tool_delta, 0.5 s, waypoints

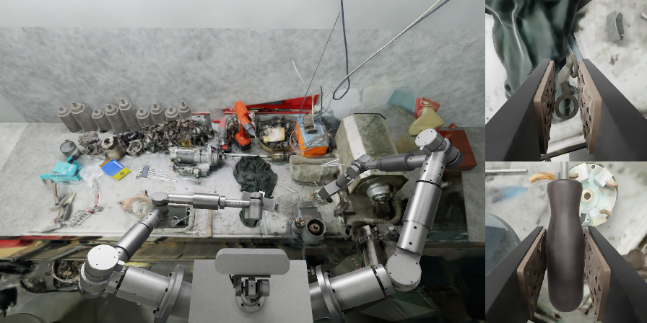R 413 1260 643, -10 99 13, 86 2 50, 23. L 80 1250 586, 10 95 31, 95 1 -32, 14. Camera 1373, 0 83 56, 100 0 0

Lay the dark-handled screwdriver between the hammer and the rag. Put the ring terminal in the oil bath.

R578402494498501518477 L458361487500495500486
